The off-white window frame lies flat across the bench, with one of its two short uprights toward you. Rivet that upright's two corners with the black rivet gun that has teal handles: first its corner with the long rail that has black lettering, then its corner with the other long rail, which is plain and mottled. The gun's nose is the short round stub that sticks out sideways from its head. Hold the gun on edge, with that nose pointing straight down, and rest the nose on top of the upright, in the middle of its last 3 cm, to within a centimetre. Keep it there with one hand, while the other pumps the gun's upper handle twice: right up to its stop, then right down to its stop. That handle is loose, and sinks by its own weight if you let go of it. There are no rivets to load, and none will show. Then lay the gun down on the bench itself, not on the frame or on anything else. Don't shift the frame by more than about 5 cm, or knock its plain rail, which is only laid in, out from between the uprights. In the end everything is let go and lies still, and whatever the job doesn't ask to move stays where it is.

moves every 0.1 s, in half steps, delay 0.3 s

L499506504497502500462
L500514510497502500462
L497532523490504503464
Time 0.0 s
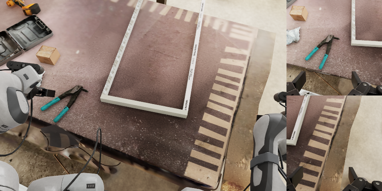C558 R615710349508588547599499486088e540654221 L391712384508588547599500483089e425653239

L496546538486508502474
L495566556479512504484
L490576573476514505494
L486584585474516505500
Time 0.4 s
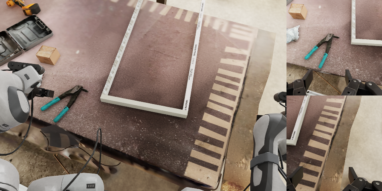C558 R615710349508588547599499486088e540654221 L391715384508589544599500483057e424651242

L484588591471516505500
L482590592471516505500
L482588592471516505500
L484588591474516505500
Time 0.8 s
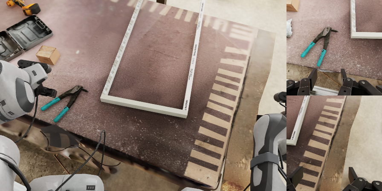C558 R615710349508588547599499486088e540654221 L391727391509594532597499477051e420644258

L485588589474516505500
L484586586475516503500
L486586585475514503500
L487586583473514502500
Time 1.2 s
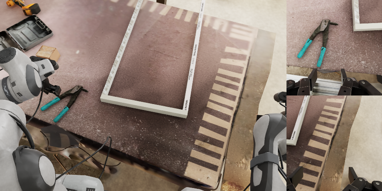C558 R615710349508588547599499486088e540654221 L390741401508598517595497470051e418638281

L488588579472516504500
L489588577470516503500
L491590578470516503500
L491592578470516503500
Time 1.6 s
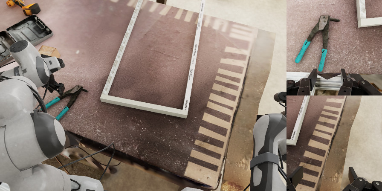C558 R615710349508588547599499486088e540654221 L388754411507600505594495465051e420639304

L492594580473516502500
L495596576473516502500
L497596573474514501500
L497588563477512500500
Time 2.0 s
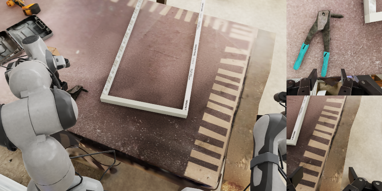C558 R615710349508588547599499486088e540654221 L386767419504599490591492460051e423647325

L496580555481512498500
L497562540487508497500
L498546529491506496500
L501524518495504494500
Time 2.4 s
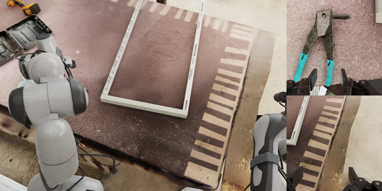C558 R615710349508588547599499486088e540654221 L386781427500598478589490456051e425657342

L505506514498504493500
L507496510500502493500
L508492509500502493500
L510492507500502493500
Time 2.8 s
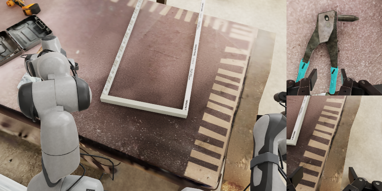C558 R615710349508588547599499486088e540654221 L384788429499597474588489454051e425664348

L511494506500502493500
L509496504
L506498502
hold
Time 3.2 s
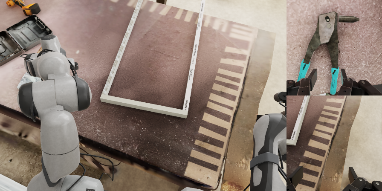C558 R615710349508588547599499486088e540654221 L385787430500597475588488454051e425664349

hold
hold
hold
L501510496
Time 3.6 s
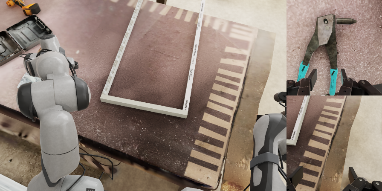C558 R615710349508588547599499486088e540654221 L386787430502597475587486454051e424665349

L502522494
L504552485
L504580478500498503500
L501594476
L500596477
L497578480
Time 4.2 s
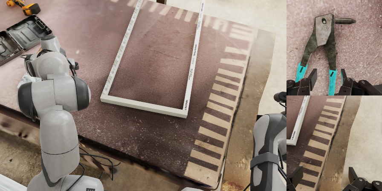C558 R615710349508588547599499486088e540654221 L386791429502596474587485454051e424666350

L497560485
L496540492
L496526495
L497516498
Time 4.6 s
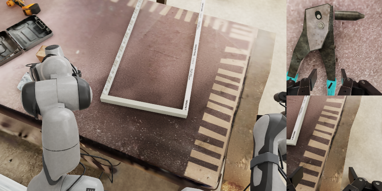C558 R615710349508588547599499486088e540654221 L387803426502596473588485455051e424669353

L497510498
L497508498
L497508498
L497508498
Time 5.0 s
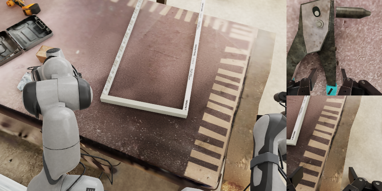C558 R615710349508588547599499486088e540654221 L387806425502596473588485455051e424671354

L497508498
L500506497
hold
hold
hold
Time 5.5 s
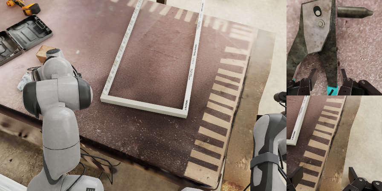C558 R615710349508588547599499486088e540654221 L386807425501597474588487454051e424671354

hold
hold
hold
hold
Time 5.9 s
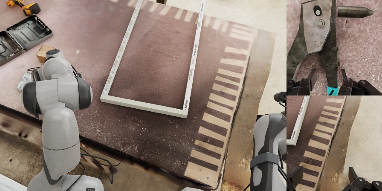C558 R615710349508588547599499486088e540654221 L386807425501597475588487454051e424670354

hold
L501500498500500500460
L501500498500500500460
L502500497498500499460
